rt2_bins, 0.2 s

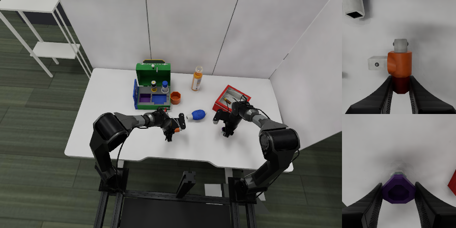R 279 -241 60, -8 0 -100, 92 -40 -7, 46. L 257 56 51, 18 -18 -97, -97 -22 -14, 22. Camera -136 40 961, 48 2 -88, 8 -100 2

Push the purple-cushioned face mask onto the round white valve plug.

0 122 155 135 158 135 102 255 149 123 137 112 99 123 255
